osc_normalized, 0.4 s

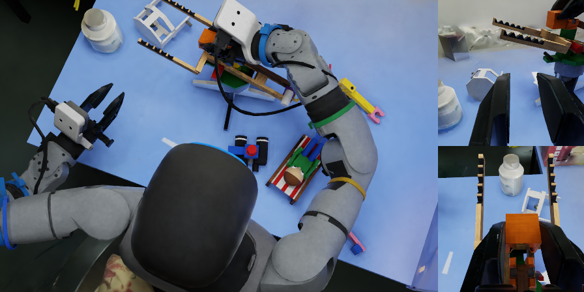R 321 116 217, 5 86 -51, 100 -5 1, 27. L 178 237 191, 96 -28 -2, -28 -96 0, 23. Camera -14 -32 1008, 20 8 -98, 36 -93 0

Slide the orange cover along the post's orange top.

[0.001, -0.018, 0.001, 0.011, -0.005, 0.009, 1.00, 0.000, 0.000, 0.000, 0.000, 0.000, 0.000, 0.46]
